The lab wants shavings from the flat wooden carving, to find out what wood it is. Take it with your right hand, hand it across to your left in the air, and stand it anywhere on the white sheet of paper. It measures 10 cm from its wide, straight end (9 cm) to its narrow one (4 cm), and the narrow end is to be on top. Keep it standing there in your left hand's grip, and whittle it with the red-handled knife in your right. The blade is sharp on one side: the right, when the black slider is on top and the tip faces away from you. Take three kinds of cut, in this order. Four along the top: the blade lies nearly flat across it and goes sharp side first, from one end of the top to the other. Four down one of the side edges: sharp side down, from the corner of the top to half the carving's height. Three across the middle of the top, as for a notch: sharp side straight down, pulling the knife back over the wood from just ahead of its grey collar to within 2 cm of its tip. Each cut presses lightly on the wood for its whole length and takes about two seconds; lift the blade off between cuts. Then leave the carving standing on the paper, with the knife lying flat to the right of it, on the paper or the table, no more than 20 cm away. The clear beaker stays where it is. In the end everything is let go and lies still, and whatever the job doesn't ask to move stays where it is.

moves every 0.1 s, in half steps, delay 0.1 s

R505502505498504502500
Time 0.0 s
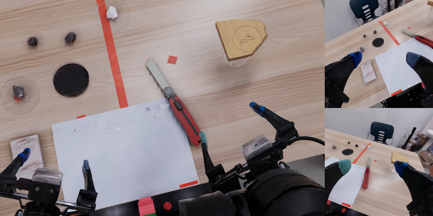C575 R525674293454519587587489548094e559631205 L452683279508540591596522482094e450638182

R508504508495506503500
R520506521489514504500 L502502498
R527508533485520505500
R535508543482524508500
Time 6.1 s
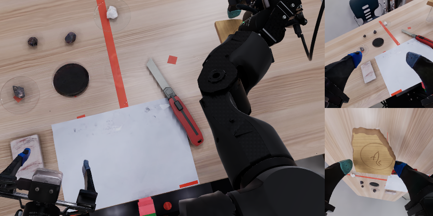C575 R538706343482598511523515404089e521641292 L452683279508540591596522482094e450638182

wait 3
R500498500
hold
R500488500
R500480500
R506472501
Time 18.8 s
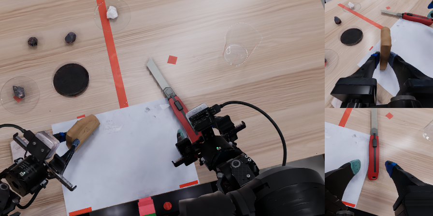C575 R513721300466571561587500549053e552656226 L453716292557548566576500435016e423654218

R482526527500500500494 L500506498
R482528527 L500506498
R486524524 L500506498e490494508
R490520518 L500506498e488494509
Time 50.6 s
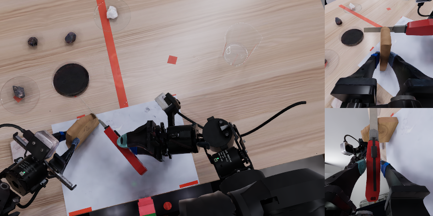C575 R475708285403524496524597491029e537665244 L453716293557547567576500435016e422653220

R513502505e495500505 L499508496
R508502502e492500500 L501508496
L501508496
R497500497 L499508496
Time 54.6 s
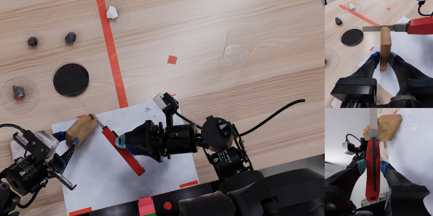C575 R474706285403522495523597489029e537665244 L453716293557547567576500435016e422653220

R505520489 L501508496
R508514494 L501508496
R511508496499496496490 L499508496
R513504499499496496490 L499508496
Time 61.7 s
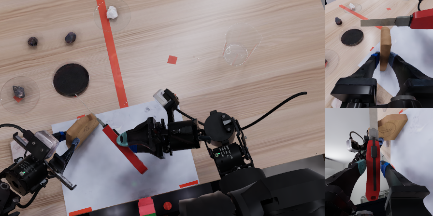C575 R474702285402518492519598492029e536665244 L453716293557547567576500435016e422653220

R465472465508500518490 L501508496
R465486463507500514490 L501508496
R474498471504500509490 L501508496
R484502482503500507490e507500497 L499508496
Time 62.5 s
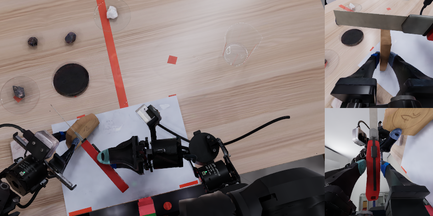C575 R465698276400505492505600498029e533664239 L453716293557547567576500435016e422653220

R503502503 L501508496
R503502503 L501508496
L501508496
L499508496
L501508496
L501508496
L501508496
L499508496
L501508496
R497506503 L501508496
R496512507502500502490 L501508496
R497514505 L501508496
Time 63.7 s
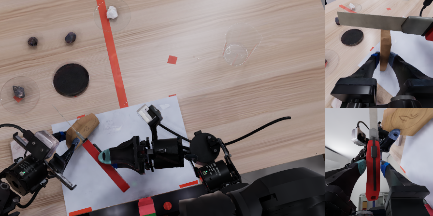C575 R466699277400505492505600499029e533664240 L453716293557547567576500435016e422653220

R497512503 L501508496
R498512500 L499508496
R498512502 L499508496
R501508494 L501508496
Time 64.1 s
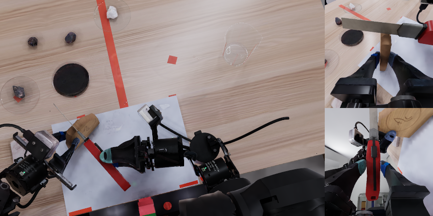C575 R466701278400504493504600500029e533665242 L453716293557547567576500435016e422653220

R507504487497498497490 L501508496
R509502486495498495490 L499508496
R512502482495498495490 L501508496
R514502483 L501508496
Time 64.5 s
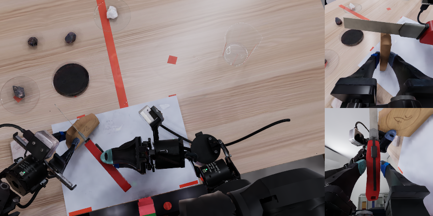C575 R467701277400504493504600499029e533664241 L453716293557547567576500435016e422653220

R514502483497500495490 L501508496
R514502483 L501508496
R514500483497498497490 L499508496
R516500485495498495490 L499508496
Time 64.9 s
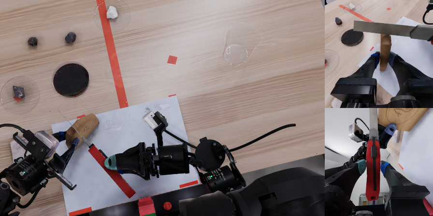C575 R469700274400505493505600498029e535664238 L453716293557547567576500435016e422653220

R514502483495498495490 L501508496
R514500483 L501508496
R515500481497500497490 L501508496
R517500481495500495490 L499508496
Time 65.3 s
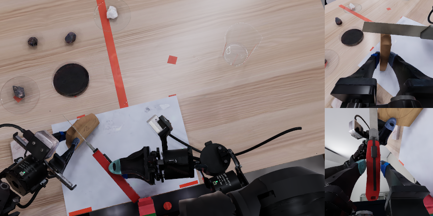C575 R471700271400506493507600496029e537663235 L453716293557547567576500435016e422653220

R514500483495498495490 L501508494
R514500485497498495490 L501508496
R514500483497498495490 L501508496
R515500481 L501508496
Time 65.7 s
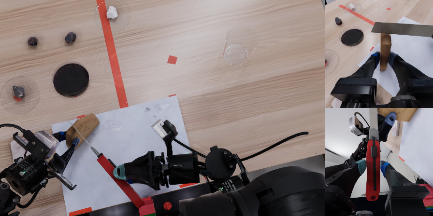C575 R473699269401508493508600495029e539662232 L453716293557547567576500435016e422653220

R516500483 L501508496
R511488488 L499508496
R506474493 L499508496
R487484513500498500490 L501508496
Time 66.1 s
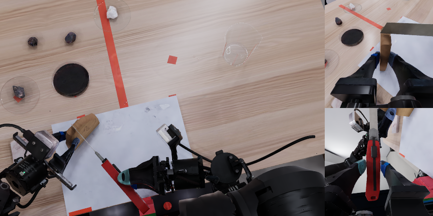C575 R475697266401509492510599493029e541661229 L453716293557547567576500435016e422653220

R473500531503500503490 L501508496
R456510547506500508490 L499508496
R447512552510498510490 L499508496
R465508537507500506490 L501508496
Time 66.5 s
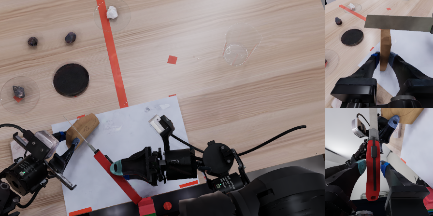C575 R471697272401507492507600497029e538663234 L453716293557547567576500435016e422653220

R477508521 L501508496
R482512514502500502490 L501508496
R486512509 L499508496
R492510506 L501508496
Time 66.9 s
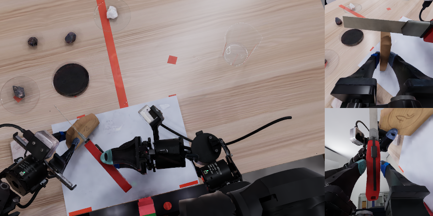C575 R466700277400505492505600500029e534664240 L453716293557547567576500435016e422653220

R494512499 L501508496
R494510499 L501508496
R501506494 L501508496
R507504487497498497490 L501508496
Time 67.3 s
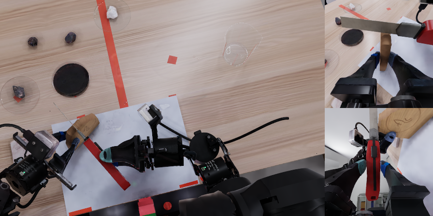C575 R466701278400504493504600501029e533665242 L453716293557547567576500435016e422653220

R509502486495498497490 L499508496
R514502483495500497490 L499508496
R514502483 L501508496
R515502481497498495490 L501508496
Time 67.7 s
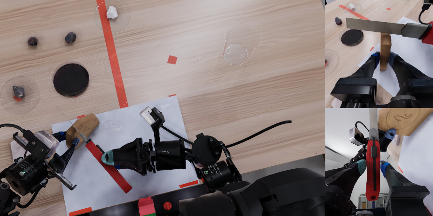C575 R467701276400504493504600499029e534664240 L453716293557547567576500435016e422653220

R514502483497498495490 L499508496
R514500483497498495490 L499508496
R514500483495498495490 L501508496
R514500483495498497490 L501508496
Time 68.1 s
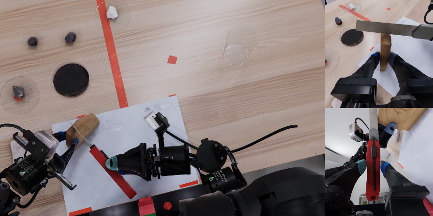C575 R469700273400506493506600497029e536664237 L453716293557547567576500435016e422653220

R514502483 L499508496
R515502481497498495490 L501508496
R517500481497498495490 L501508496
R516500483495498495490 L499508496
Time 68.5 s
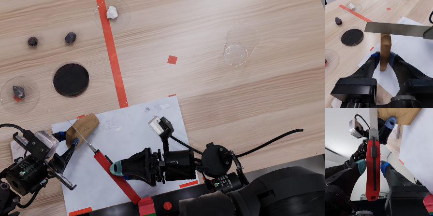C575 R472699271400506493507600496029e538663234 L453716293557547567576500435016e422653220

R514500483495498495490 L499508496
R514500483495498495490 L501508496
R515500481 L501508496
R517502481 L501508496
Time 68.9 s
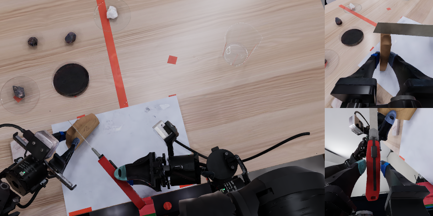C575 R474698268401508493508599494029e540662231 L453716293557547567576500435016e422653220

R511488486 L499508496
R506476493 L499508496
R503480497 L501508496
R502492498 L501508496
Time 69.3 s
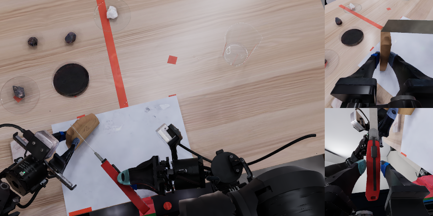C575 R475696266401509492510599493029e541660228 L453716293557547567576500435016e422653220

L501508496
L501508496
L501508496
L501508496
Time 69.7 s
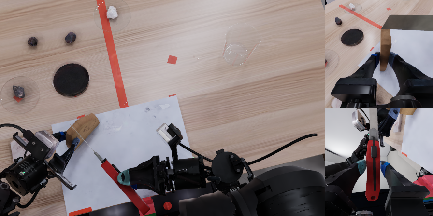C575 R476695266401509492510599493029e541660228 L453716293557547567576500435016e422653220

L501508496
L501508496
L501508496
L501508496
L501508496
L499508496
L499508496
R484504517504502501490 L501508496
R470508534505502503490 L501508496
R454508551508502508490 L501508496
R446510557510502510490 L501508496
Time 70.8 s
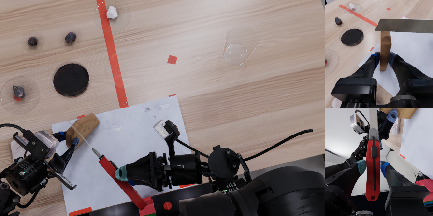C575 R473697270401509492510599495029e540661231 L453716293557547567576500435016e422653220

R463508537506502508490 L501508496
R477508521 L499508496
R480510516503500503490 L501508496
R483512511 L501508496
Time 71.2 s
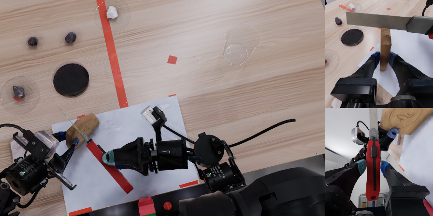C575 R467699276400506493506600499029e535664238 L453716293557547567576500435016e422653220

R490508510 L499508496
R494512501 L501508496
R494510501 L501508496
R499506496 L501508496
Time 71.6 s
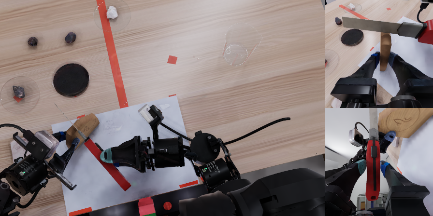C575 R466701278400504493504600501029e533664241 L453716293557547567576500435016e422653220

R507504489495500497490 L501508496
R509502486 L501508496
R512502484 L501508496
R514502485497500497490 L501508496
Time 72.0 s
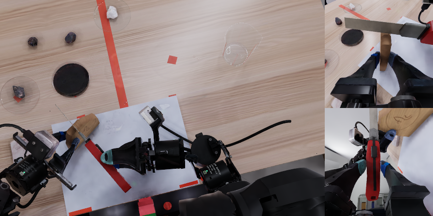C575 R467701276400504494504600500029e534664240 L453716293557547567576500435016e422653220

R514502485 L499508496
R512502482497498495490 L499508496
R514502485497498495490 L501508496
R514500483497500495490 L501508496
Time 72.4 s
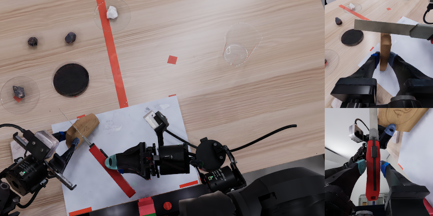C575 R469700274400506493506600498029e536664237 L453716293557547567576500435016e422653220

R514500483495500497490 L501508496
R512500482 L499508496
R514502485497498495490 L499508496
R514500485 L501508496
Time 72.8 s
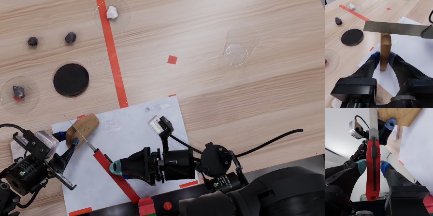C575 R471699271400507493507600496029e538663234 L453716293557547567576500435016e422653220

R514500485497500495490 L501508496
R512500482495500497490 L501508496
R512500484 L499508496
R514502485 L501508496
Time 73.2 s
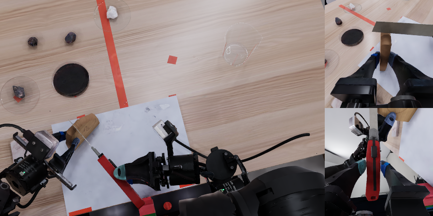C575 R474699269401508494509600495029e539662231 L453716293557547567576500435016e422653220

R514502483497498495490 L501508496
R511488488 L501508496
R506474493 L501508496
R501482496 L501508496
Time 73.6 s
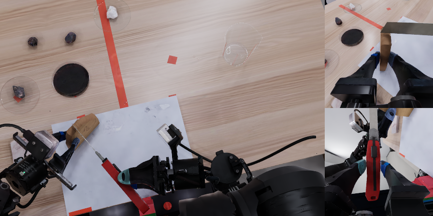C575 R476697266401510493511599493029e541660228 L453716293557547567576500435016e422653220

R498492500 L501508496
L501508496
L499508496
L501508496
L501508496
L499508496
L501508496
L501508496
L499508496
L501508496
L501508496
L499508496
R502500502502500498490 L501508496500500502540
R503502503505500495490 L501508496500500502540
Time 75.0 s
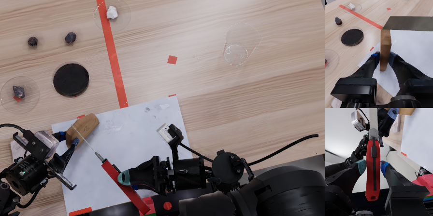C575 R476695266401511492511599494029e542660227 L452717292557549566576501435020e422653220

R508502508513498489490 L506494501501500496536
R514506511520498484490 L511480513506500493516
R517506516527498480490 L504480509508500494500
R517506516528498476490 L496484499
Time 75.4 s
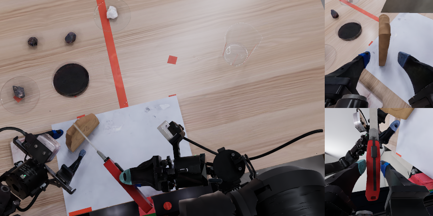C575 R477696267402520492520598504029e543659226 L452719291556551565576501434059e421653219

R518504519530498476490 L484480482
R518502519530496476490e527492498 L474474471
R518504519531496474490e529492500 L467468464e463456475
R517504514530494476490 L466464461e462450477
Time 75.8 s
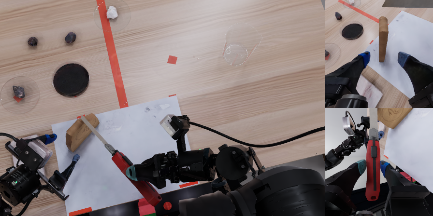C575 R481698271408539496537590524029e546658225 L448715287556550566576501435059e418649216

R515504514528496478490 L468468460
R517504516528496476490 L475472464
R517508516530496476490 L481478477
R517514516530496476490 L487484487
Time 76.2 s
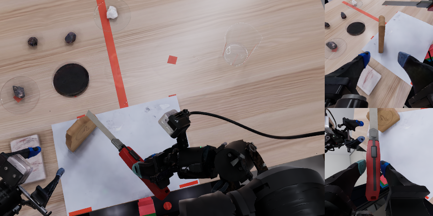C575 R485700274417556503551574543029e548656224 L442710279557550565575500434059e413641212

R517526514528496476490 L495488497
R515532516528496478490 L498492502
R515538514528494478490e510498502 L499494504
R514542511528494478490e510498502 L499494504
